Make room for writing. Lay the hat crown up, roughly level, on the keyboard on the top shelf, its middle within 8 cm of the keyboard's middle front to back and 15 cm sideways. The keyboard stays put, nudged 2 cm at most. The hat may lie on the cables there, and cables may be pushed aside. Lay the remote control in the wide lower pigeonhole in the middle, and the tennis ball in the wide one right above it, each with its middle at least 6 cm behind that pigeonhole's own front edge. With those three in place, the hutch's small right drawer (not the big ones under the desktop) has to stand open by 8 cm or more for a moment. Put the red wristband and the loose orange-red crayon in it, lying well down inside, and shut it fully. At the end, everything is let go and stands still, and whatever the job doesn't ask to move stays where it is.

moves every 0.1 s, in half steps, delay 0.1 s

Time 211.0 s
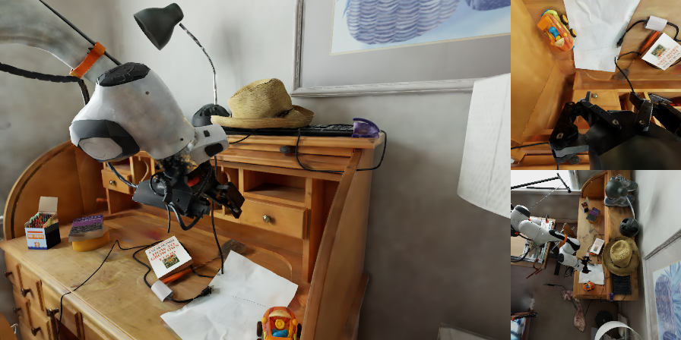C511 R482557388532579553415499553089e372453309

hold
hold
hold
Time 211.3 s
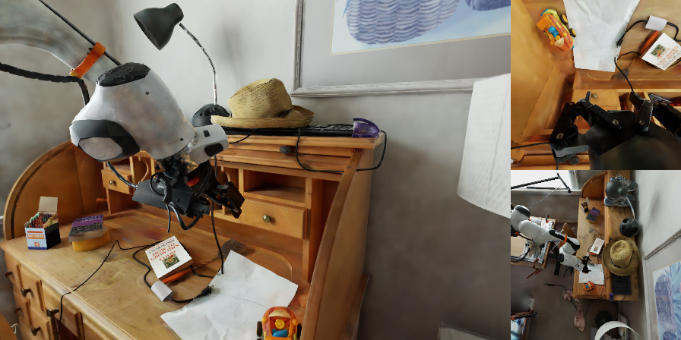C511 R482557388532579553415499553089e372453309

done
